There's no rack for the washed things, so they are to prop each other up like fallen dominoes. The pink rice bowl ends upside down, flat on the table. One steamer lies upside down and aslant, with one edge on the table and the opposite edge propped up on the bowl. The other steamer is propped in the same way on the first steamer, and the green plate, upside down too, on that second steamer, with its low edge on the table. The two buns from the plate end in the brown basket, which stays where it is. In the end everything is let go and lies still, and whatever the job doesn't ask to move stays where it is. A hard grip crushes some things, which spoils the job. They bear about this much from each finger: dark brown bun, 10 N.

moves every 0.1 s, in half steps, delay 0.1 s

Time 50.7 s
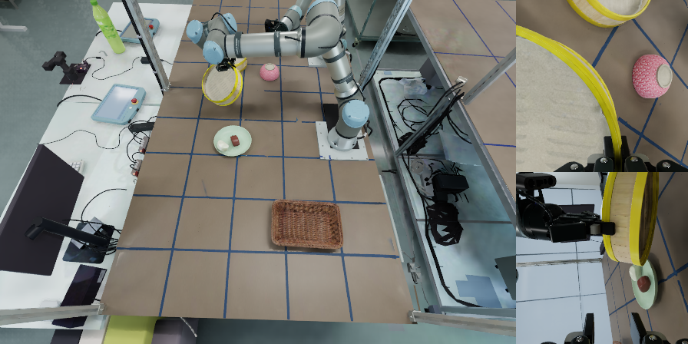C561 R507687537445521419512598517035 L471691519549571551559430540008

L552316454573476423492
L550316452573476421492
L548316452571476423492
L546318452571478423492
L544322452569478425492
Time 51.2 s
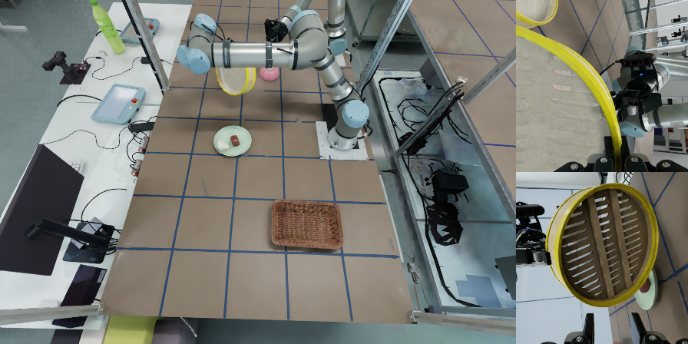C561 R507687538445521419512598517035 L479667512562528573525404516008

L538340456561480431492
L532358461555482440492
L523390469542486454492
L515418477532488465492
L507448486521492477492
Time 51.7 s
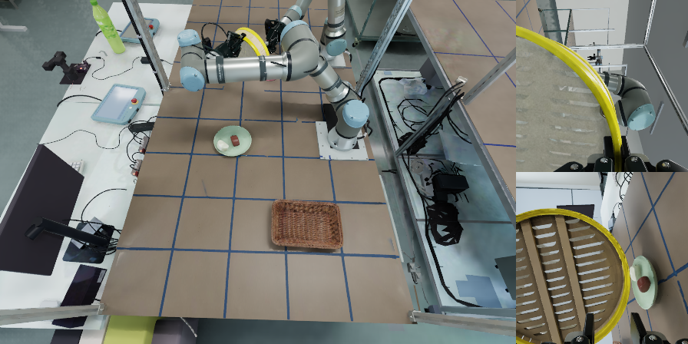C561 R507687538445521419512598517035 L484645506558487581494401488008

L504470492511496485492
L502484496506498492492
L500494498
hold
hold
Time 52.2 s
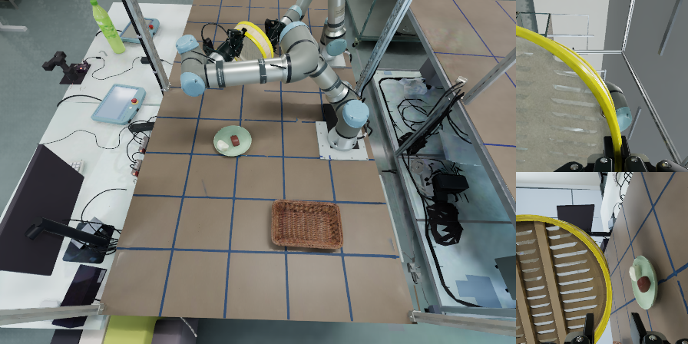C561 R507687538445521419512598517035 L485641505555480581489402483008

hold
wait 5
R489504482
R481508467
R461516436
R444522410
